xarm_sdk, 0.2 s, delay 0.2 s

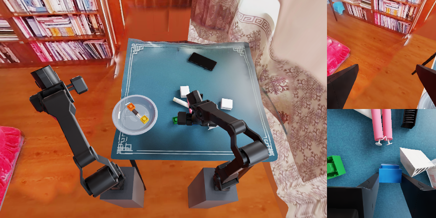R 289 -131 29, 27 0 -96, -4 -100 -1, 28. L 294 435 284, 62 44 -65, 56 -83 -2, 86. Camera -146 33 920, 50 0 -87, 1 -100 1
right.set_servo_cartesian([289.2, -130.9, 29.3, -179.4, -15.9, -2.5])
right.set_gripper_position(279)
left.set_servo_cartesian([294.2, 434.6, 283.6, -178.1, -49.5, 32.4])
left.set_gripper_position(850)

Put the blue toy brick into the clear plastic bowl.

right.set_servo_cartesian([289.3, -129.5, 72.7, -179.4, -15.9, -2.5])
right.set_gripper_position(226)
left.set_servo_cartesian([294.2, 434.4, 283.4, -178.1, -49.6, 32.3])
